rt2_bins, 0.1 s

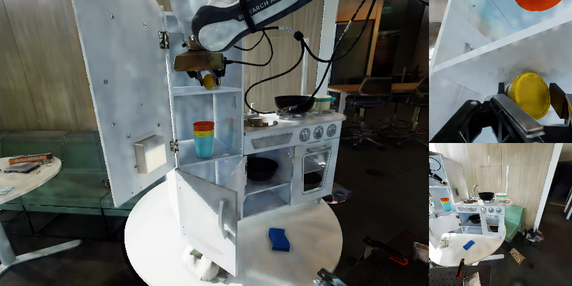R 670 198 179, 54 -45 -72, 63 78 -2, 54. Camera -43 549 218, 85 -43 -31, -46 -89 -3

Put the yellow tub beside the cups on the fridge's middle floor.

0 127 128 130 128 128 128 215
